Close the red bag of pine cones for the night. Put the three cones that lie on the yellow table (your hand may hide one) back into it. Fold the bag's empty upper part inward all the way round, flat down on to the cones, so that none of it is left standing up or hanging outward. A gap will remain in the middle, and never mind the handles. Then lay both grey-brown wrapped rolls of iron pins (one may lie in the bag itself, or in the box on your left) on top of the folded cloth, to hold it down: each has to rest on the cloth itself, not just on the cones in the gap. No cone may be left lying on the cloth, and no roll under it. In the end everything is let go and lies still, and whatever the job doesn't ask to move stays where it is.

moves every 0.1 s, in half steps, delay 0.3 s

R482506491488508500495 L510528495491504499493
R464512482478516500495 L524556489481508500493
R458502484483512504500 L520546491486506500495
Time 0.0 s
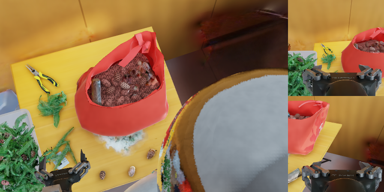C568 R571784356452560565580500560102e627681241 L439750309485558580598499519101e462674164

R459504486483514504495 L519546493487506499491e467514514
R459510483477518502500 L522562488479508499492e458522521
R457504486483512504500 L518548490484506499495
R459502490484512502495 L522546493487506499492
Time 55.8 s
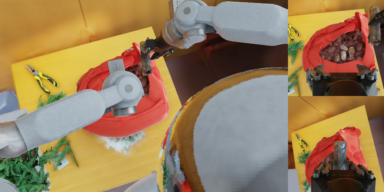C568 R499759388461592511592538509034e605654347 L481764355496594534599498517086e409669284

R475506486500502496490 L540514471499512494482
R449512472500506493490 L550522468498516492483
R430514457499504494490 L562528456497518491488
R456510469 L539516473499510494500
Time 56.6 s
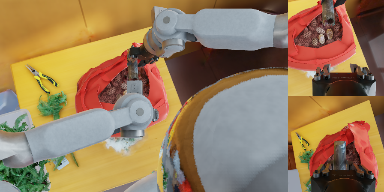C568 R488761382467594514595532504034e593659350 L499772342512594531599489498055e412675282

R460512477500504496490e459532493 L529534478498506496500
R453516474500506493490 L534544477499506497500
R433514459499504494490 L543552466498508496500
R457508474 L530534479499506497500
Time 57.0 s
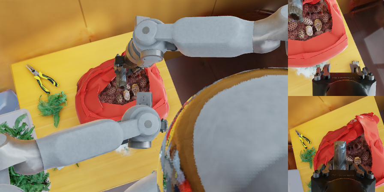C568 R478764376472595514596528501034e583663350 L507780336516594529599486493055e416680281

R462514478500504496490 L525536483499504497500e519524489
R454520475501506491490 L537544476499506494500e527530484
R438522460498504492490e420534479 L543552466498508496500
R460514474499504494490e448528481 L526536481
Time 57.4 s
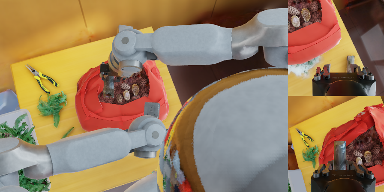C568 R468766371476596515597525497034e572668349 L514788331519594528598483488055e420684280

R473526487 L526536481499506497500
R474542495 L533544478500508496500
R471550486 L541554467498508496500
R483536489 L527536480e527524484
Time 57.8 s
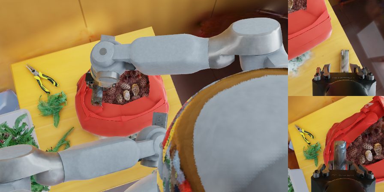C568 R458770365480597515598521495034e560672346 L522796326523594526597480484055e425689278

R495534497 L508514495e513516484
R501538503 L501502503
R506536499 L500500504
R504526498e495518485
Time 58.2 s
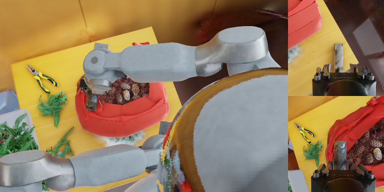C568 R453777364479597515598522495034e555675343 L527803321526593524596478480055e429692277

R501514498501500498514e498514489
R500506496500500500514
R501502498500500500512
R504502500
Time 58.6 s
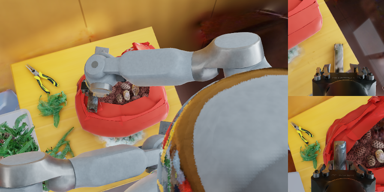C568 R454782364480597516598521495035e554677341 L527803321526593524596479480055e429693276

R504504500
R504504500
R504502500
hold
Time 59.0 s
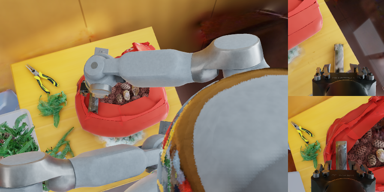C568 R454783363480597516598521495047e554678341 L527803321526593524596479480055e429693276

hold
R506472494
R511442490
R504442493
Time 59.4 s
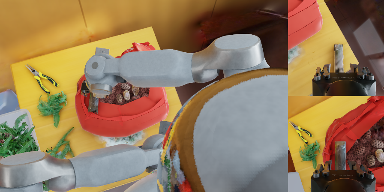C568 R454783363480597516598521495047e555678341 L527803321526593524596479480055e429693276

R513446501500496504500
R531444508501496506500
R531448515502498504500e555490511
R535462520502494508510e562496504
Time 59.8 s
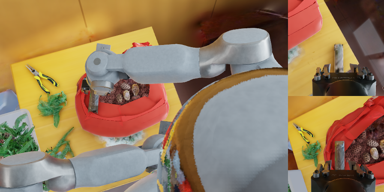C568 R457773362480597515598521496047e560675344 L527803321526593524596479480055e429693276

R544474528501490513510 Le500506488
R563480543504492512507 Le500508488
R538484527503494507500 L497502498
R536482526503494507507 L494502501
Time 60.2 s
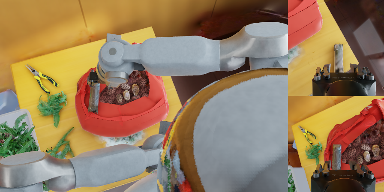C568 R467764368472595516596528501056e574672346 L528803321526593524596478480055e430693275

R540476531502492511507
R559480545503494509505
R540484531505496508500e551494488
R529486521503496507508e541498488
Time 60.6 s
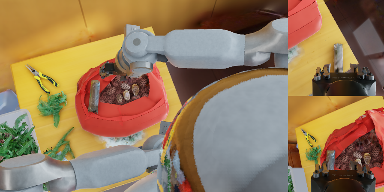C568 R474761373466593516594533505062e585670346 L528803321526593524596478480055e430693275

R525488514500494507507
R529488521501496506505
R522490517
R517490514502498504500
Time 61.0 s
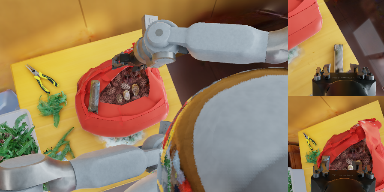C568 R481759379461590517592538509069e595668344 L527803321526593524596479480055e430694275

R512490510
R513494509501498503500
R507494507 Le499506490
R511494509502498501500 Le500506488
